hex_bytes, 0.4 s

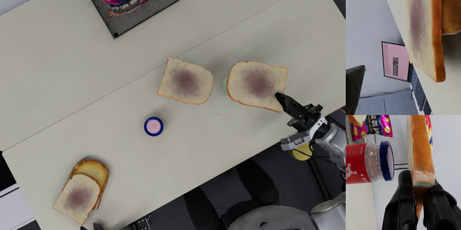R 256 719 79, -79 2 61, 5 -99 10, 3. L -249 920 -288, -60 23 77, 15 97 -18, 83. Camera 986, 0 100 5, 100 0 0

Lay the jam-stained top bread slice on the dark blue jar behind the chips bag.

75C7698EA8007D9726FFF8167D9913811805803001
